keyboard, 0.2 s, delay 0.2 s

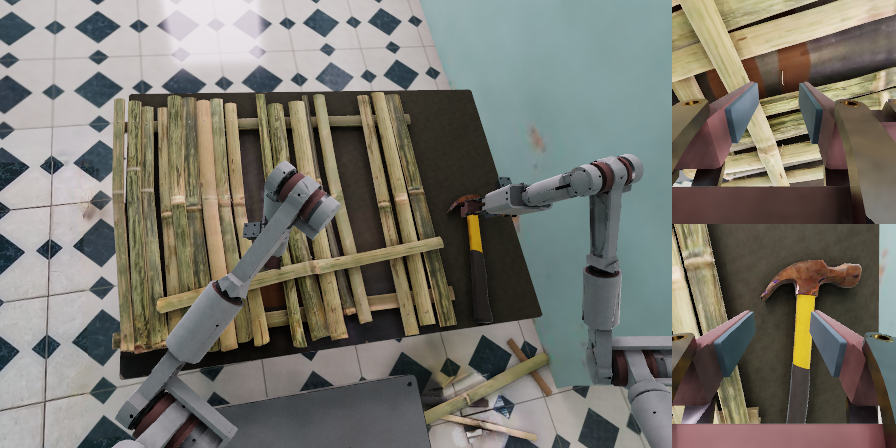R 455 784 361, -1 97 24, 100 0 3, 50. L 14 801 251, 1 100 0, 3 0 100, 37. Camera 873, 16 92 36, 98 -17 0

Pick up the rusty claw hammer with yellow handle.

R> d5 f7 w3 x1 L> a2 q3
